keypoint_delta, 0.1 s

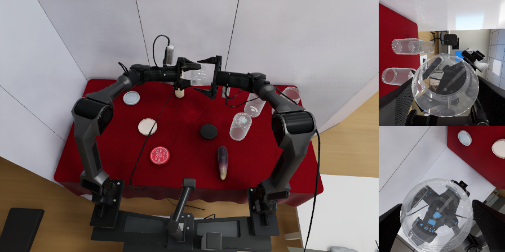R 37 659 611, -91 22 36, -13 67 -73, 99. L 22 656 612, 97 17 14, 17 -98 1, 86. Camera 976, 0 87 50, 100 0 0

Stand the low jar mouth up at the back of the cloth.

R500500500500503497501497503 L500500500498513500502487500
